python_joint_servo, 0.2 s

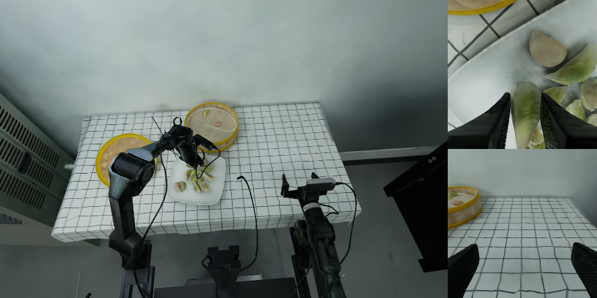R joints -3 -1 2 -1 18 1, 179 -295 158, 96 -2 -27, -2 -100 2, 99. L joints -28 114 -78 -4 55 16, 334 102 43, 1 -3 -100, -67 -74 1, 29. Camera -176 -9 916, 55 -3 -83, -8 -100 -2
right.servo_j([-0.044, -0.014, 0.036, -0.022, 0.318, 0.009])
right.gripper.move(0.099)
left.servo_j([-0.494, 1.989, -1.363, -0.072, 0.964, 0.273])
left.gripper.move(0.029)

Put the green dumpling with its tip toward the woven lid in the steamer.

left.servo_j([-0.481, 1.925, -1.482, -0.070, 1.074, 0.217])
left.gripper.move(0.024)
